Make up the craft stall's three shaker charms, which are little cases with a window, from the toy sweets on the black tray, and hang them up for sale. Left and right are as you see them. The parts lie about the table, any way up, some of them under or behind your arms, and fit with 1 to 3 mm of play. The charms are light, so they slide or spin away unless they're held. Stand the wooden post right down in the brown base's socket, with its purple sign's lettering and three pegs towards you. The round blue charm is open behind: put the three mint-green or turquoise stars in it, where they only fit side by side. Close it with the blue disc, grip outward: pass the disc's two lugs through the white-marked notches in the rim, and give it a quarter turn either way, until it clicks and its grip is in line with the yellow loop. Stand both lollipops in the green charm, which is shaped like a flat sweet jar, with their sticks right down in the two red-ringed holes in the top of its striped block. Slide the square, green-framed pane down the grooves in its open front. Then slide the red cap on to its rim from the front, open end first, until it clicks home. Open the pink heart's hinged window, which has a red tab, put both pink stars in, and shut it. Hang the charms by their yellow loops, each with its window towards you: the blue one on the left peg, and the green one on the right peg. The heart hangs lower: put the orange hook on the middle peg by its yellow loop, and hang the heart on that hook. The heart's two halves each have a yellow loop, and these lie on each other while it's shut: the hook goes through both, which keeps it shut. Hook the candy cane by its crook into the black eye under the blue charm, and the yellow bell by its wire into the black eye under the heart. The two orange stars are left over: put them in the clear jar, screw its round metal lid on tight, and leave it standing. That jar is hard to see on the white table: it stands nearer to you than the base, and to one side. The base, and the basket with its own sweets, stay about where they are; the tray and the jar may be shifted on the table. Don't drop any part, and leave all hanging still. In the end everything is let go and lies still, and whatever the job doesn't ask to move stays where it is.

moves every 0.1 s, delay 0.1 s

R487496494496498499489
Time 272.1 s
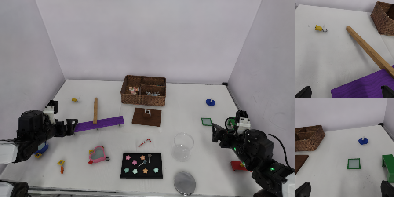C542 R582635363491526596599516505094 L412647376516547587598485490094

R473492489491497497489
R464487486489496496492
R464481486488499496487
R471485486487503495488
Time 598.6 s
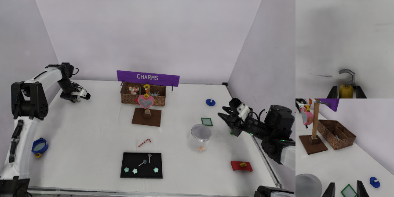C542 R577622371439522577568464564027 L395671435499597525486524404018

L500499500500499500493
L500499500500499500493
L500499500500499500493
L501489497
L501480495
L501471492
L501461490
L501462491
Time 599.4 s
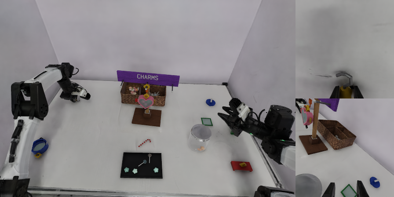C542 R577622371439522577568464564027 L395671434499597524486523404018

L501462494
L501462500505499500490
L501462503506499500490
L501462505507499500490
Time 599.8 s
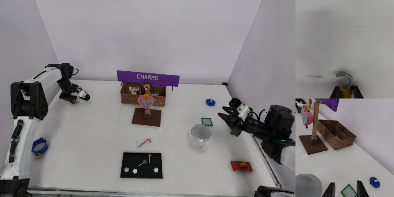C542 R577622371439522577568464564027 L395671432499598520486519403018

L501463504506499500490
L500467504506500500490
L500475504505500500490
L501487503
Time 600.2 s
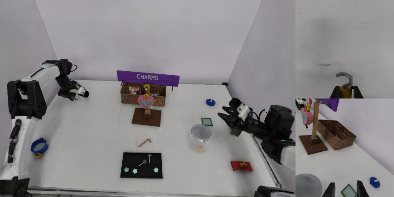C542 R577622371439522577568464564027 L395662432499597524486524404018

L500498501
L500506500
L500507500
L500507500
L500507500
L501506500
L500506500
L501506500
L500506500
L500506500
R487499506 L512505491498501495490
R474498513499500501500 L525505482496503491490
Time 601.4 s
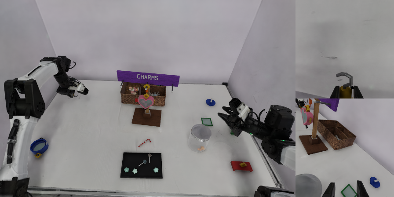C542 R577622371440522577568464564027 L395660433499597526486525404017

R462497519498501502500 L536504473495504487490
R473492518499503503500 L530493479498503489490
R477485522502506503500 L535479483502503487490
R476482524503508504500 L538473484504503485490
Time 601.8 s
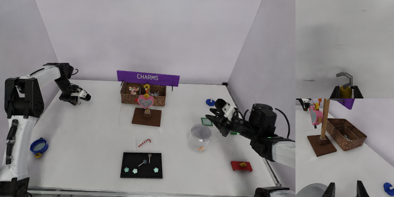C542 R566626373437526573565468569027 L403666425509598517486518403017

R468485526502508505500 L540478476501503483490
R462489524501507506500 L543482473500504482490
R464489525502509507500 L545485473499504481490
R466488525502510507500 L545486473499504481490
